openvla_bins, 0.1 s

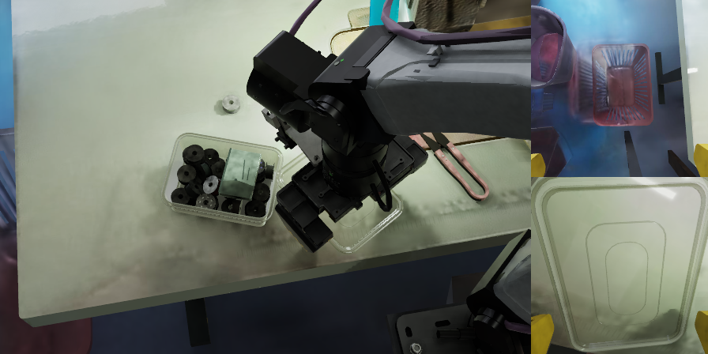R 89 25 751, 8 37 92, 77 -61 18, 94. L -468 -101 501, -6 -1 100, 99 -15 6, 94. Camera 717, 0 -42 -91

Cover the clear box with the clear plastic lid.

128 128 128 128 128 128 255 128 128 128 128 128 128 255
